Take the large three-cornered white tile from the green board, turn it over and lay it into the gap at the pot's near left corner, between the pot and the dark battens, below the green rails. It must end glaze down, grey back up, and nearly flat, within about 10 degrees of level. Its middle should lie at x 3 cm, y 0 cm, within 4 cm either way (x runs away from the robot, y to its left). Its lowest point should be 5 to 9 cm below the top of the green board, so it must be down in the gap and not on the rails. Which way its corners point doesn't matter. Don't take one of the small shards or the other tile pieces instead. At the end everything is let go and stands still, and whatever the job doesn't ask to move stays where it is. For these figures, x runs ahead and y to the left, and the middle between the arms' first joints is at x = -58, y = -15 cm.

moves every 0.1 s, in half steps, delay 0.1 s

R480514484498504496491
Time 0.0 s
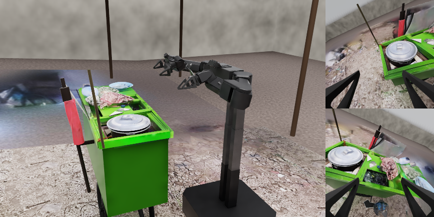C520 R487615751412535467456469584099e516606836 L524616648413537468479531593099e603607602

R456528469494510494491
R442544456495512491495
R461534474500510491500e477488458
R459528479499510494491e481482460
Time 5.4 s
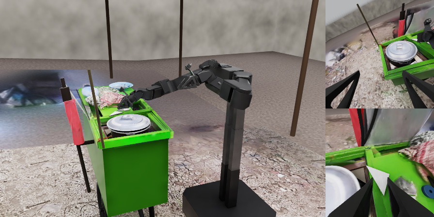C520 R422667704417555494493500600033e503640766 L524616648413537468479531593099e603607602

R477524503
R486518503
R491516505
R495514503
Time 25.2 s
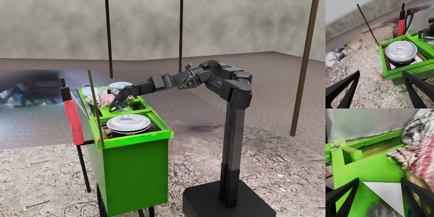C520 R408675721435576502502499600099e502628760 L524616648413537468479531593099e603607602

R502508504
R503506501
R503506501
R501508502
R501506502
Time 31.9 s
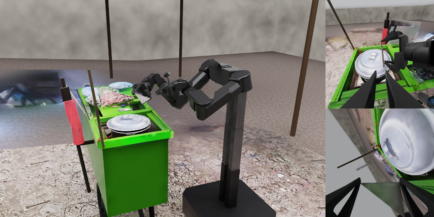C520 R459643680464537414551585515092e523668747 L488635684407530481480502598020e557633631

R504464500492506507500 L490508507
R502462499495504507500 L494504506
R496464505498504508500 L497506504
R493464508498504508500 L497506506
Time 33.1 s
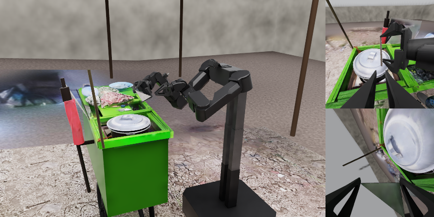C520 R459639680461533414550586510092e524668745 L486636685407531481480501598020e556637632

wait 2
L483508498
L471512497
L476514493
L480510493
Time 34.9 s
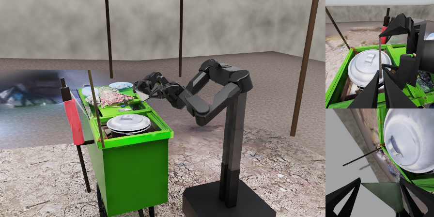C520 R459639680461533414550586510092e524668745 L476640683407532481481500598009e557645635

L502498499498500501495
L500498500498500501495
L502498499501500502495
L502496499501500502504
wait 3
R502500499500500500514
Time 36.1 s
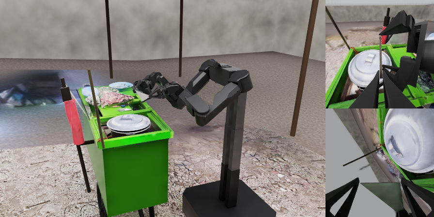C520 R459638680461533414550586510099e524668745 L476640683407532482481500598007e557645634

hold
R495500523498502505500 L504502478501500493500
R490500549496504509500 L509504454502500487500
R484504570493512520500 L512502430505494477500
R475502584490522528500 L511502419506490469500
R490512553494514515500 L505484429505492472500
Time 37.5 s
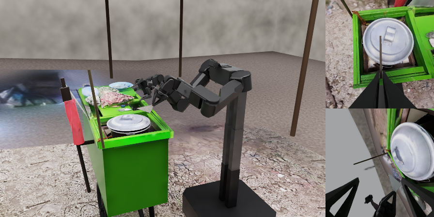C520 R457637692449520416537593500100e526677754 L484647658447584490477497597007e567624620

R499504503e492502523 L503478410500486470500
R495508507 L506492419508488468500
R500504500 L505502420508488468500
R503502496 L505514425503486476500e509440500
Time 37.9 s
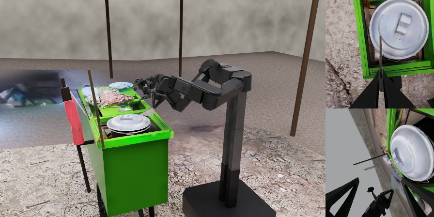C520 R456638693449521417537593501100e525677756 L486648647469595494475498597007e569613618

L501514434498486488500e507458501
R503500496e493500517 L504520452501490488500
Re492500518 L502510467501492493500
R495504507 L498508476500494500500
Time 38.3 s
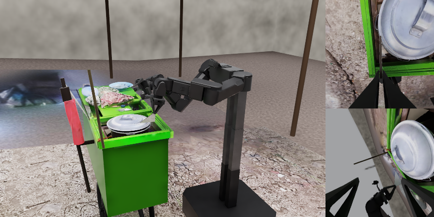C520 R457637691450520416538593500100e525677757 L487653639480598494471500596007e569607619

R497502504 L500514484e504476500
L503516485e505468502
L505506472493496499500
L498490480
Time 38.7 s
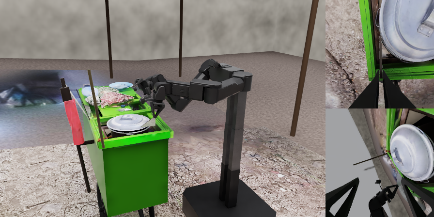C520 R457638692449521417537593500100e525677758 L487658639482598494471501596007e568606619

Re493500520 L499494485
Re491500521 L500500487e504472503
R495504507 L501504486e503468505
L503492476494496501500
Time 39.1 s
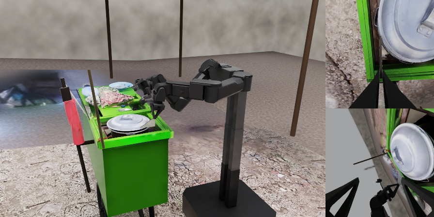C520 R457638692449521416537593501100e524677760 L487661639482598496470499595007e568604620

L499482485
L498482488
R503498496 L500482487
L500482487
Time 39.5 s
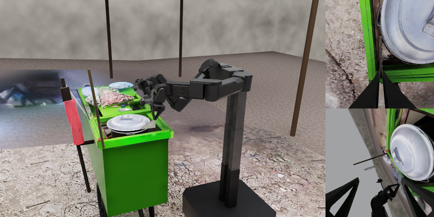C520 R457638692449521416537593500100e524677760 L487661638482598494470501595007e568603620

L500482487
L499486489
L499494494
hold
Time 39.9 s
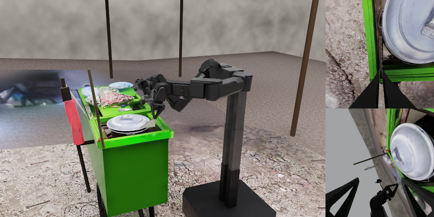C520 R457638692449521416537593500100e524677760 L487659637481598494469500595007e569602620

hold
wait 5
L506522503
L510546506503498501500
L511562517
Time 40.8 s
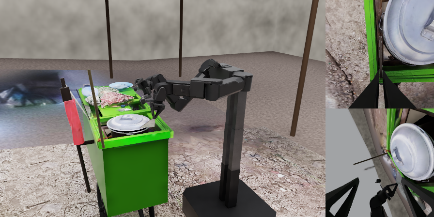C520 R457638692449521416537593500100e524677761 L486659636478597493468500595007e569602619

L510570531503502494500
L506548533502504495500e486512508
L500532534501506497500e484504513
L496532534496508497500
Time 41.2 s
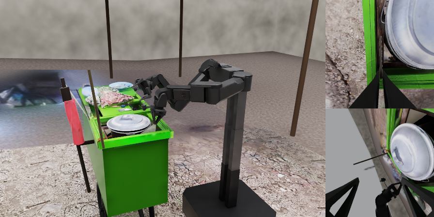C520 R457638692449521416537593500100e524677761 L488668636480598495465498594007e569606619

L491526541499508498500
L493524542499506498500
L496526534499506498500
L501532531500506496500
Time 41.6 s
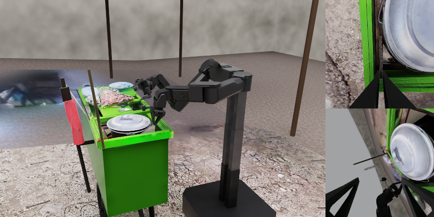C520 R457638692449521416537593500100e524677761 L487669638479597493465499594007e567606620

L501536531500506496500
L498534533501508497500
L498534530501506497500
L501528527500506496500
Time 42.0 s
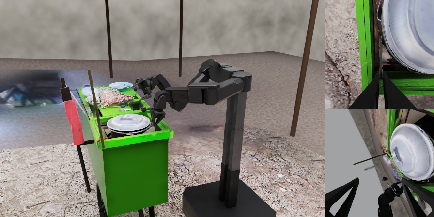C520 R457638692449521416537593500100e524677761 L487672639479597493465499594007e567607620

L499520528500506496500
L498516526
L498516526501506497500
L499516523501506497500
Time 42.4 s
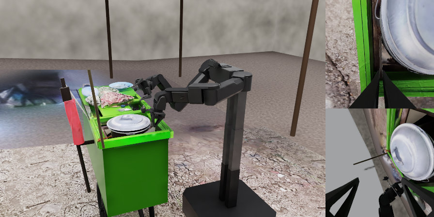C520 R457638692449521416537593500100e524677761 L486673639479598493466499594007e566608621

L499516523
L499514519
L501508511
L502502504
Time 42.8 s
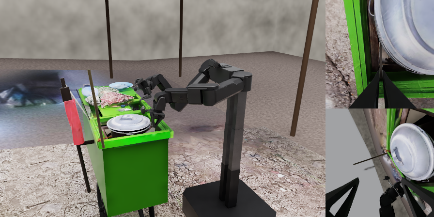C520 R457638692449521416537593500100e524677761 L486675642480598494467499595007e565609621

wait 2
L501514502497500499500
L501526502496500500500
L501536506495502498500
L502534508494502497500
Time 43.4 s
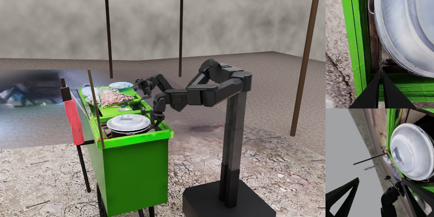C520 R457638692449521416537593500100e524677761 L486678642480598492468501595007e565610622

L500520504
L498514501
L499514498496500500500
L502518495
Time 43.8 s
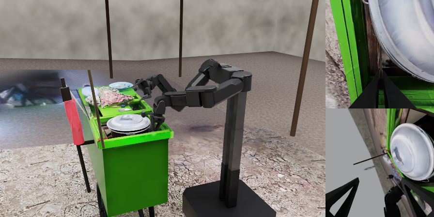C520 R457638692449521416537593500100e524677761 L486682643481598489468504595007e563612623

L502518499496500497500
L501516497
L498516496495500498500
L497512495
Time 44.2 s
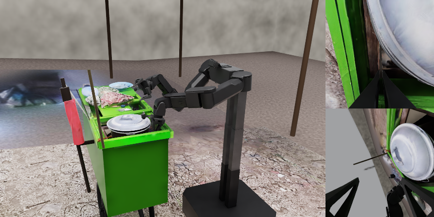C520 R457638692449521416537593500100e524677761 L487685643482598488469506595007e563613623

L498508496
L500508496
L502508495
L502508495
L503508496
L503508496
L503508496
L503508496
L504508498
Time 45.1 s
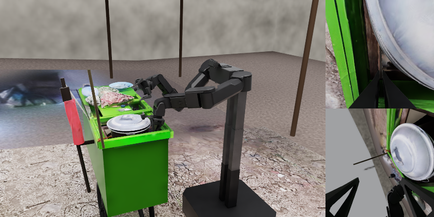C520 R457638692449521416537593500100e524677761 L486685642481597486469508595007e562614624

L504506498
L504506498
L504506498
L504508498
L504506498499498498514
L504506498499498498507
L504506498
L504504498
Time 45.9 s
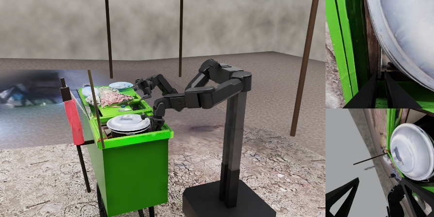C520 R457638692449521416537593500100e524677761 L487686642482597485468509594015e561614624

L496492502
L494486501
L496488500
L493488508504500503500
L493490517506500503500
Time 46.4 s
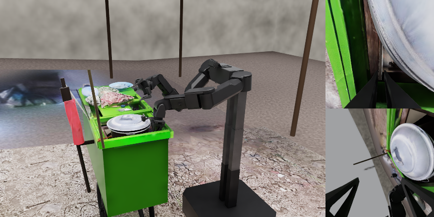C520 R457638692449521416537593500100e524677761 L487688642483597485468509594014e561615624

L495494523506500503500
L494496526506502503500
L496492527505504502500
L499492528505504502500
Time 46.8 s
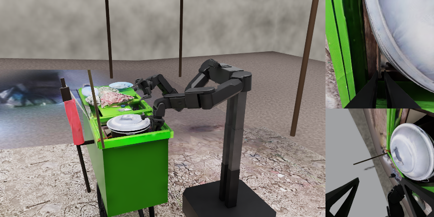C520 R457638692449521416537593500100e524677761 L486686643481597488467505594014e561615624

L502484521
L501478515
L506458506
L506436499
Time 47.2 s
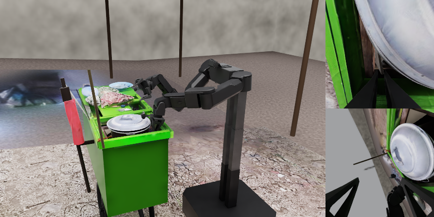C520 R457638692449521416537593500100e524677761 L487685646482598490468503595014e562614624

L513408491499500507509
L528402480499496510509
L541396475500494513522
L548392483500494516517
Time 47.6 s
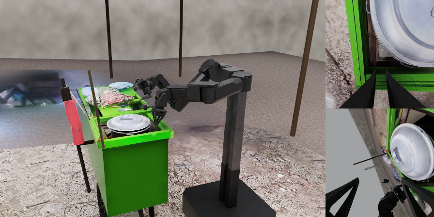C520 R457638692449521416537593500100e524677761 L490669645479597489466503594026e566606622

L533430494499498512509
L514472501
L507498501
L506500499
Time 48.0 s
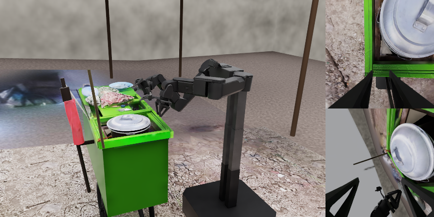C520 R457638692449521416537593500100e524677761 L494657644472595488464501593038e572599618

L506500499
L506502499
L505500497
L504500495
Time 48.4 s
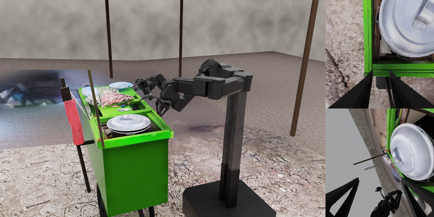C520 R457638692449521416537593500100e524677761 L494657644472595489464501593038e573599618

L502500495
hold
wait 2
R488502529512496505494
R476504556525494509494
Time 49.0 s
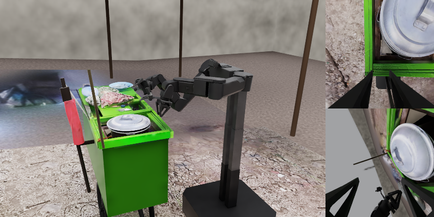C520 R457638692450521416537593502099e523676762 L494657644472595489464501593038e573599617

R467500561524498510494
R471494556522496511490
R482502546526490511491
R477504549524496510500
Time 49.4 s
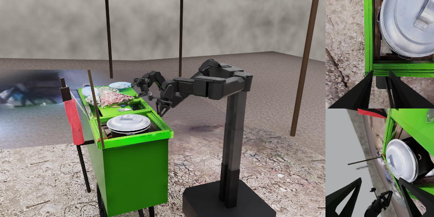C520 R453639703452532418530594519086e515670777 L494657644472595489464501593038e573600617

R469500560524498510491
R477502554527492508494
R477500549524496507500
R471498559524498510491
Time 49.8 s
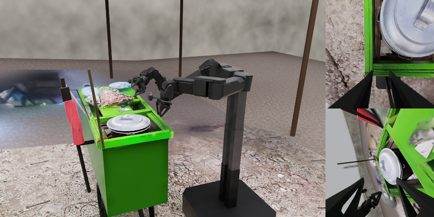C520 R448640715453543423523590536076e510661793 L494657644472595489464501593038e573600617

R477504554526492511494
R476506552523496508494
R470500562524500510490
R471504559529496512494
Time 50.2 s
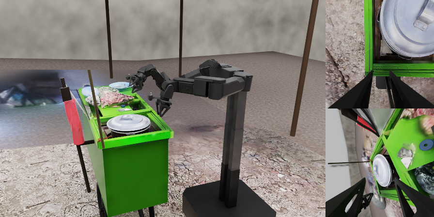C520 R444640725454551428515585551065e507651806 L494657644472595489464501593038e573600617

R474502553525498509500
R470500562523500508490
R472502561526494511489
R471504556525498509494
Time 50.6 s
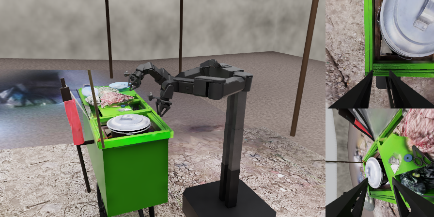C520 R439641735453560435507576565053e507641815 L494657644472595489464501593038e573600617

R469500565525500509492
R472502561528494510494
R475502555523498508500
R471500564523500508491
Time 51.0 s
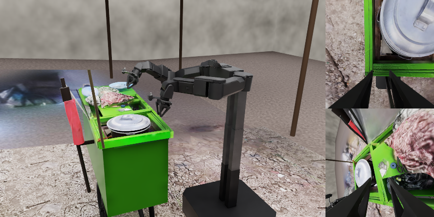C520 R434642746451567444499563577042e508633822 L494657644472595489464501593038e573600617

R473504563526494511494
R473500555521500509495
R472500565523500508490
R473500563528494510494
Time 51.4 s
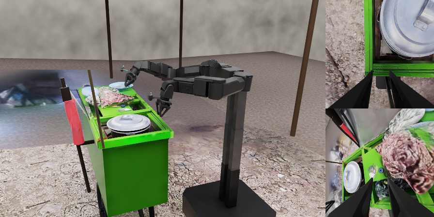C520 R430643757449572454492550586032e510627827 L494657644472595489464501593038e573600617

R474500557523500508500
R473502563523500508491
R471502564528494510490
R474500557520498507494
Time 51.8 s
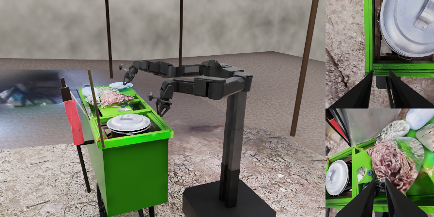C520 R425643767446576464484533593019e511623829 L494657644472595489464501593038e573600617

R470504562520502507493
R464512563526496511494
R467512557522498506500
R461520558517502507500
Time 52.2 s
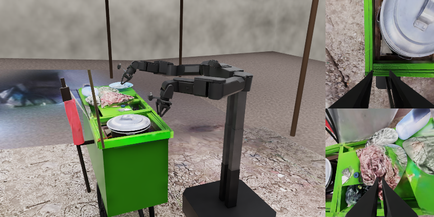C520 R419645777442577474478517596008e512620831 L494657644472595489464501593038e573600617

R451526549518500508500
R458532541515502503500
R459540525511500503500
R458542507509496504500
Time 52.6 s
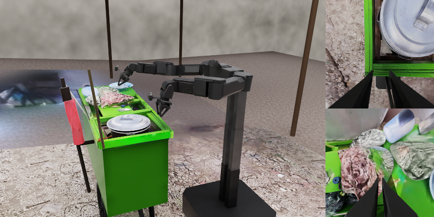C520 R412650788439577482478506597008e511619830 L494657644472595489464501593038e573600617

R471540502509500500500
R486544499
R495544491
R501542488
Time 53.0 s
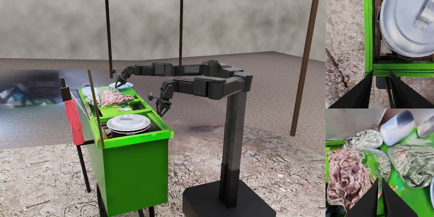C520 R406656790437576485477501597008e509621826 L494657644472595489464501593038e573600617

R501530477
R500516466
R501514468
R503514469
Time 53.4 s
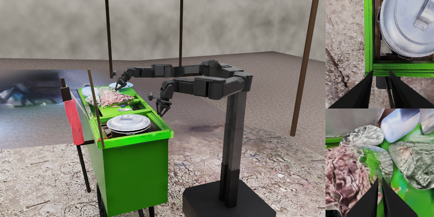C520 R406660788437576485478501597008e508622825 L494657644472595489464501593038e573600617

R504510473
R503508469
R504506461
R503506460
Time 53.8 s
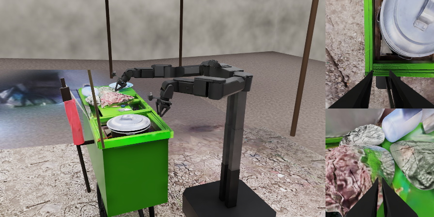C520 R406661787437577486479501598008e508623824 L494657644472595489464501593038e573600617

R503506460
R502506467
R504506473
R503506480
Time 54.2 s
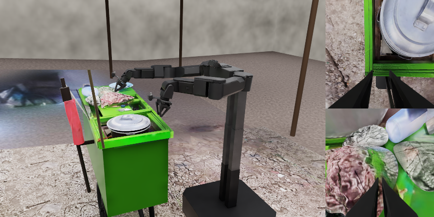C520 R406661784437576485478501598008e507623823 L494657644472595489464501593038e573600617

R503506480
R503506480
R503506480
R504506482
R502504487
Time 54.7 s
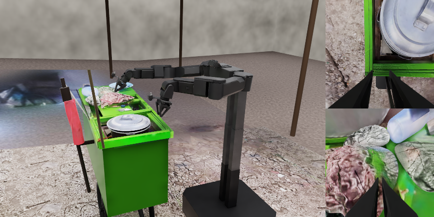C520 R406661782437576485477500597008e507623822 L494657644472595489464501593038e573600617

R500502496
hold
hold
hold
